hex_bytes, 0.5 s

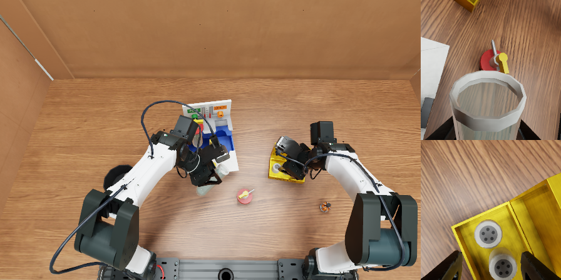R 248 842 344, -36 89 27, 57 -2 82, 48. L 11 777 277, 65 75 -11, 26 -36 -90, 38. Camera 923, -1 89 46, 100 1 0

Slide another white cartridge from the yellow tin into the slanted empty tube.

8017FC93080080080081F800800800800800800B4F
